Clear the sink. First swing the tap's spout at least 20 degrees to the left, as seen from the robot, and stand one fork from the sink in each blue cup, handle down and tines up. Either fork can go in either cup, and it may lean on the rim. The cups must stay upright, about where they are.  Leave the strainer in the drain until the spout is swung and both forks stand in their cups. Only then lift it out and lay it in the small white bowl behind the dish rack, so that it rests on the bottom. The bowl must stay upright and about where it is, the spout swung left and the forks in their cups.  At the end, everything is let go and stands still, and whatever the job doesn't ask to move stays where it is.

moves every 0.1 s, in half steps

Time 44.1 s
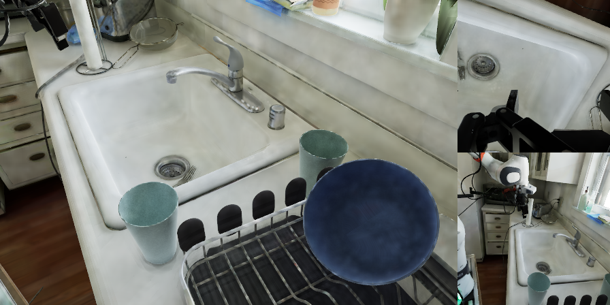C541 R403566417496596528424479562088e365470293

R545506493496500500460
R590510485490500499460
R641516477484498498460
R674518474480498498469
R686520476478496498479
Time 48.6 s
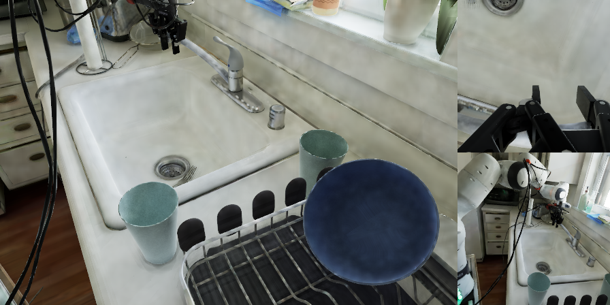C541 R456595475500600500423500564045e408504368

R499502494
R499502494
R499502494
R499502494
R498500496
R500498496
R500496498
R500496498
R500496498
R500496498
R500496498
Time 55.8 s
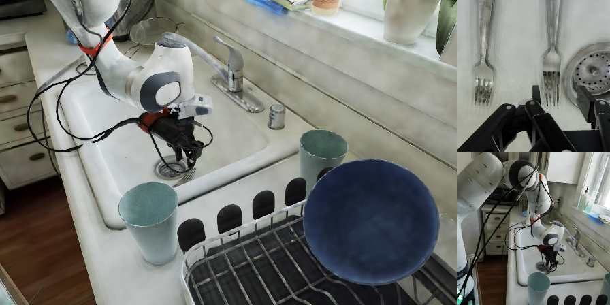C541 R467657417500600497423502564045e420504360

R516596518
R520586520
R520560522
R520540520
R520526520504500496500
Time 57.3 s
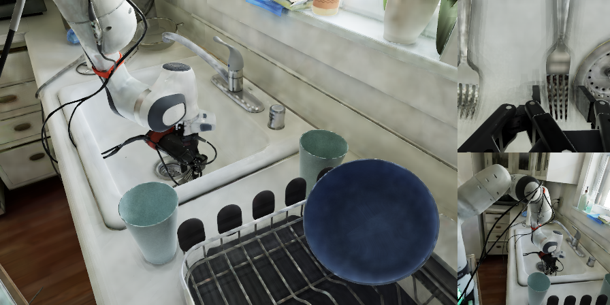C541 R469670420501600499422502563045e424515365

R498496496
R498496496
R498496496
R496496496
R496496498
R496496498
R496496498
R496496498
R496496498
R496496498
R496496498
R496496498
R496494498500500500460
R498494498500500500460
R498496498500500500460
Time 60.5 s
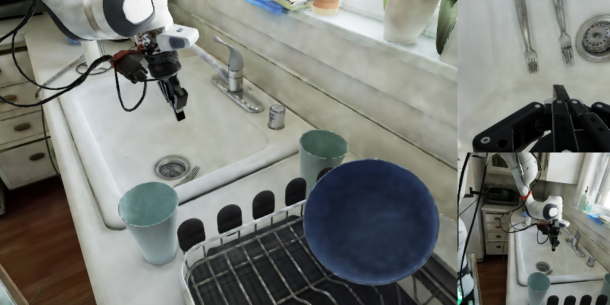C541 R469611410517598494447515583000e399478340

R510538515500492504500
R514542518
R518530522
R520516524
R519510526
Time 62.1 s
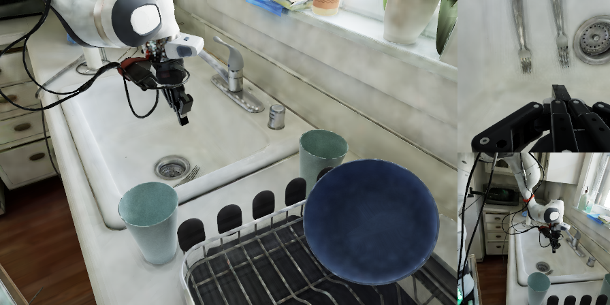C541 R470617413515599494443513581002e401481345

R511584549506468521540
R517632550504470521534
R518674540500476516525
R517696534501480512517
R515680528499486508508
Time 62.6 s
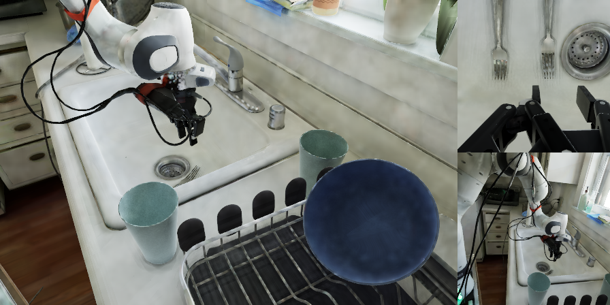C541 R471640419503600499428503570045e413494355

R513656526501490506500
R512598521
R512550519
R510516515
R507500511
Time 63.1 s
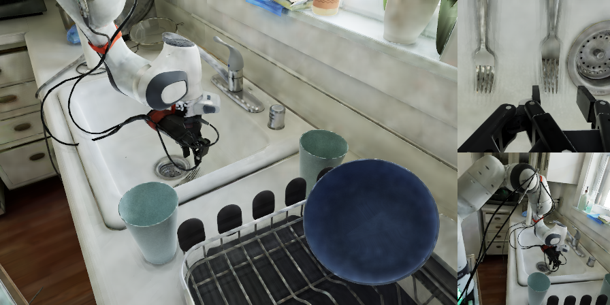C541 R472656421501600500426501567045e420506362

R503498506
R500500502
hold
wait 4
R497526494
R493550487496500500500
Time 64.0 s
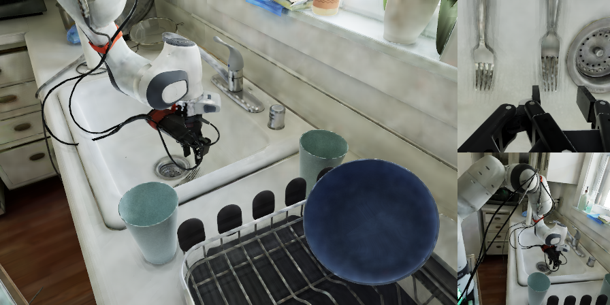C541 R472657422500600500426501567045e420507362

R494570485
R497580488
R504568496
R508554503
R511532507
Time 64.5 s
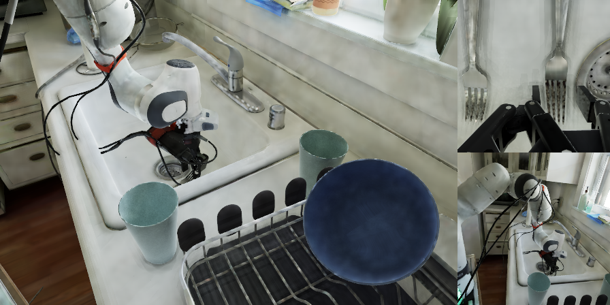C541 R470669419499600497426501567045e423514365

R511514509
R511502509
R509498507
R508498505
R506498503
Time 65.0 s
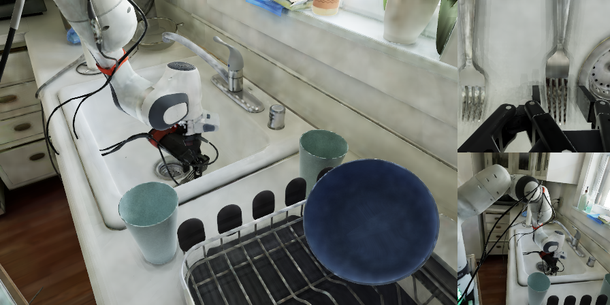C541 R471670419500600498426501567045e423516366

R506500503
hold
hold
hold
hold
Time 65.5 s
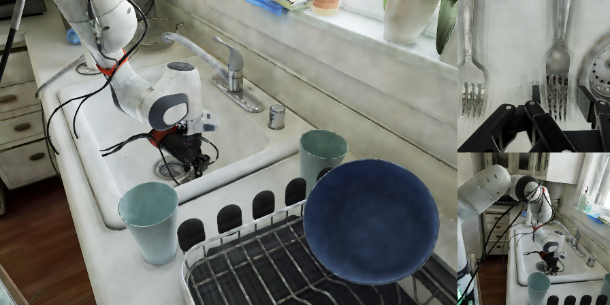C541 R472670420501600499426501567045e423516366

hold
hold
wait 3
R498500498498502500460
R498500498498502500460
R498500498500502500460
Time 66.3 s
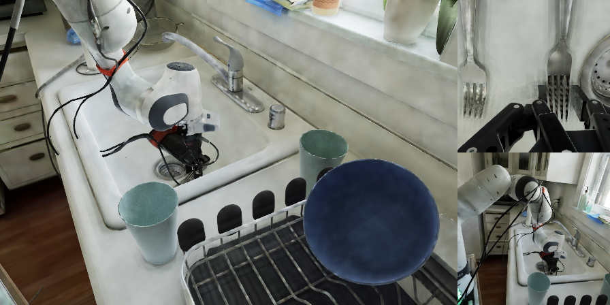C541 R472670420501600498426502567029e423516366

R498500498500502500467
R498500498500502500476
R498500498500502500478
R498500498500500500478
R498466498500500500478
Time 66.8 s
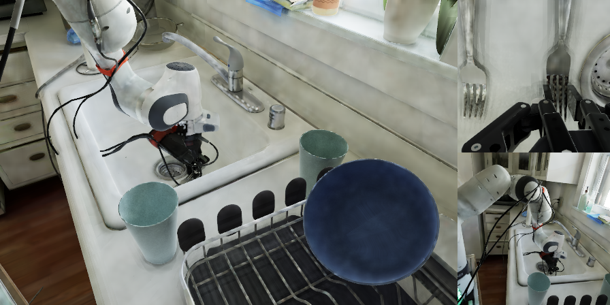C541 R472670420501600498426502568022e422515366

R498434498500502500490
R497380492498508496490
R493332487497514494490
R486300478495520491490
R477286471495522491490
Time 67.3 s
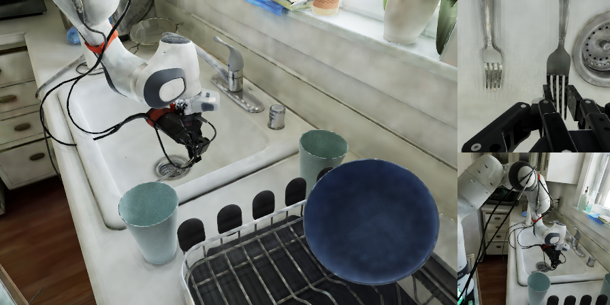C541 R474651421506600499432505573022e416503362

R471288455495528489490
R468294438493532487490
R465308416492544483490
R462316401492552479490
R458330387493562473490
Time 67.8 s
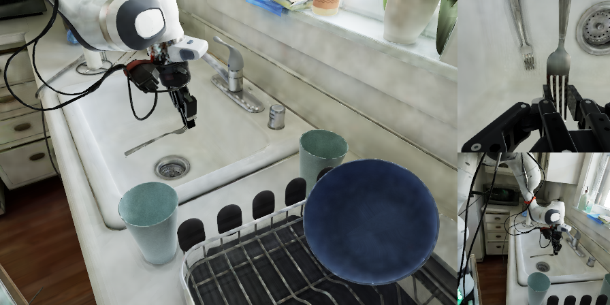C541 R473616412519598492454516588022e400482347

R455342377493568469490
R453356370493572467490
R454366366494574465490
R458372367496574465490
R464374367496574463490
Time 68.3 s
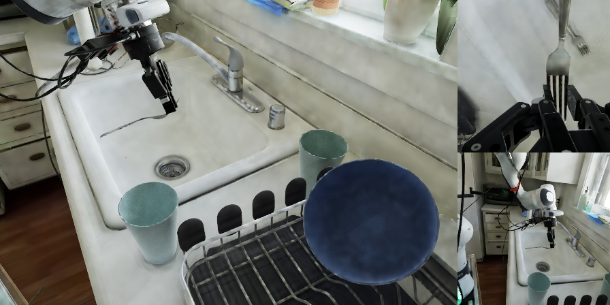C541 R468595393532592477498525597022e391471325

R468374370496574461490
R467374372494574461490
R469374374494574459490
R473374372494574459490
R478374371493574457490
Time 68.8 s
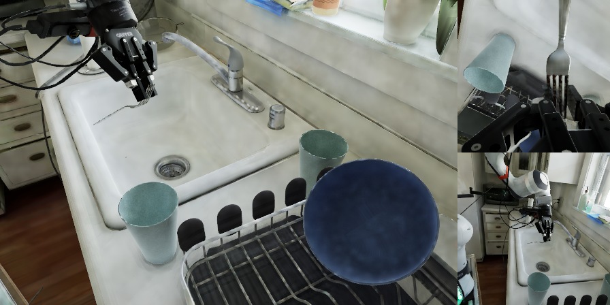C541 R461573369536581454554522581022e385468304

R478374369493574457490
R479378375492570459490
R480380381492568461490
R491410419495546473490
R497438451498526484490
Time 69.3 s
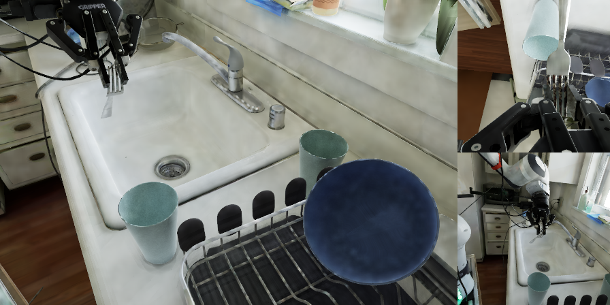C541 R457556350530572438585509552022e379469295

R501462476497512492490
R502472484496506496490
R503476488496504498490
R503476488
R503478492
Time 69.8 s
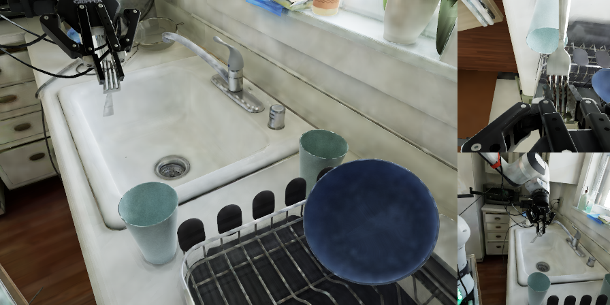C541 R457553348530571436587507549022e378469294

R502484496
R502490498
R502496498
hold
hold
hold
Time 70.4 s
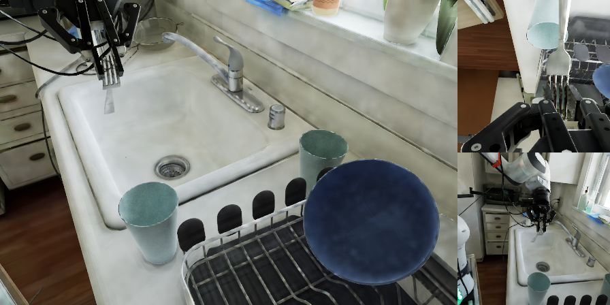C541 R458552348530571436587507548022e378469294

hold
hold
hold
hold
R517492470494500497490
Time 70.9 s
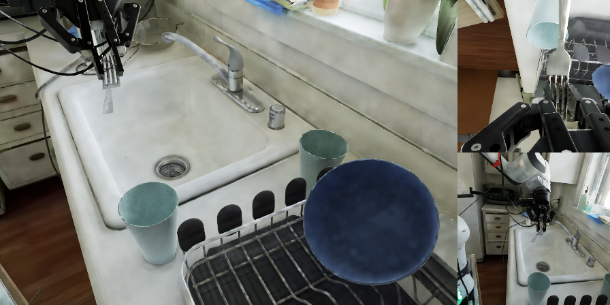C541 R458551348530570436587508549022e378469294

R535482439487500493490
R552474411481500490490
R558474393479500490490
R558476386479500492490
R557476383479498492490
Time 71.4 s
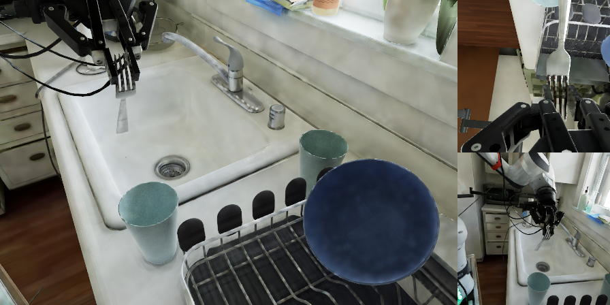C541 R467546334533561428588508547022e376469292

R554480387477498490490
R554484391477498490490
R543512414475498489490
R537536434473498489490
R523568470475496489490
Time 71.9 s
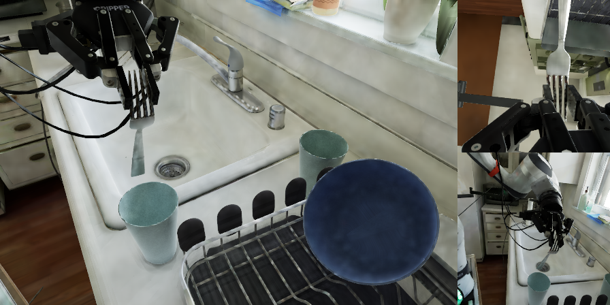C541 R477542313536544418589511545022e374470290

R516592498477496488490
R510606517481498488490
R509610525481498486490
R507604527485498488490
R505598527487498489490
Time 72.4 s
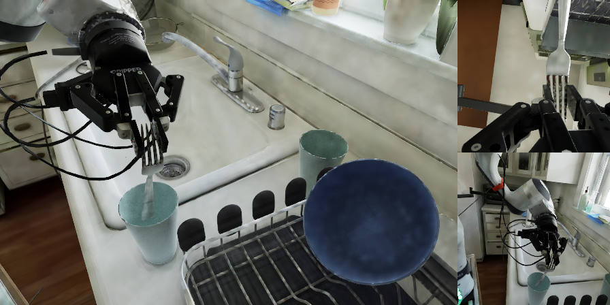C541 R478558313539532414589513544022e381468302

R504588523493498491490
R502582520495498491490
R500578516499498492490
R498576516501498492490
R495576513501498494490
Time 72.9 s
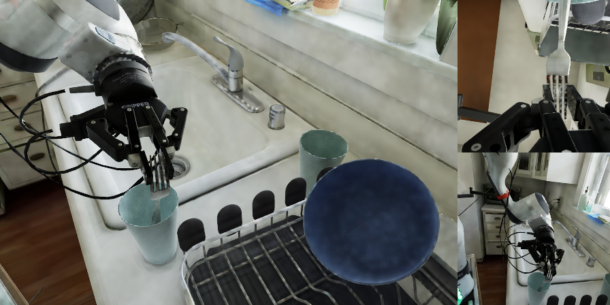C541 R478569315539528413589513544022e387468312

R493578513501498494490
R493562511
R495544510
R497530510
R497522510505500494490
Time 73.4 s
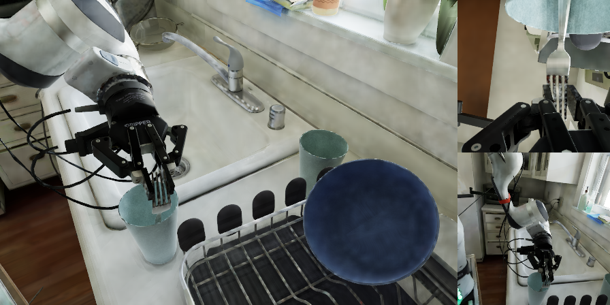C541 R477576315540526412589513544022e391470319

R499518510505500494490
R499518510504500496490
R497516508
R497512506
R498508504
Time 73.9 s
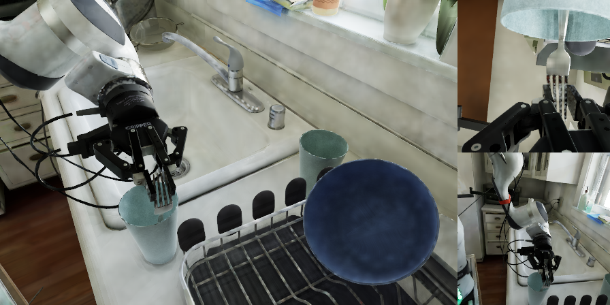C541 R477578316541527413589511545022e391470320

R498504502
hold
hold
hold
hold
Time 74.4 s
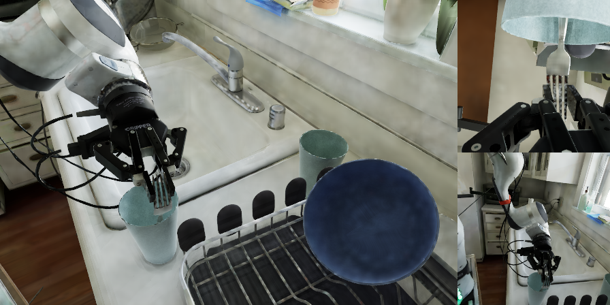C541 R477579316541527413589510545022e392470320

hold
R500498498500500500523
R500498498500500500523
R500498498500500500523
R500498498500500500515
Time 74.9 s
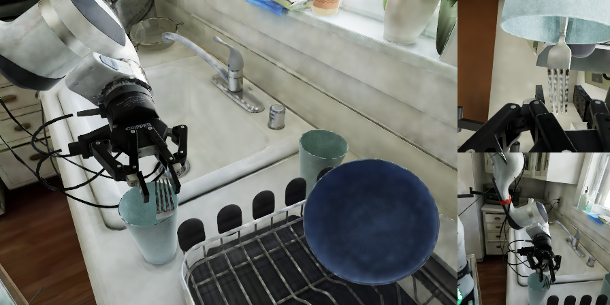C541 R477578316541527413589510545042e392470320

R500498498500500500507
hold
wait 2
R487484529
R472470557
R464462597501492506500
